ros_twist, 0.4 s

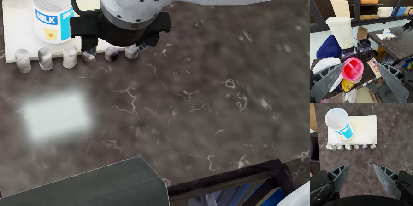R 442 -193 112, 27 -5 -96, -19 -98 0, 58. L 255 393 204, 75 -33 -58, -40 -91 0, 83. Camera -3 6 692, 47 -32 -82, -38 -92 13

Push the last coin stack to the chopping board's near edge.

right_twist: {linear: {x: -0.025, y: 0.013, z: 0.033}, angular: {x: -0.02, y: 0.01, z: 0.05}}
right_gripper: {position: 0.082}
left_twist: {linear: {x: 0.000, y: 0.000, z: 0.000}, angular: {x: 0.00, y: 0.00, z: 0.00}}
left_gripper: {position: 0.083}
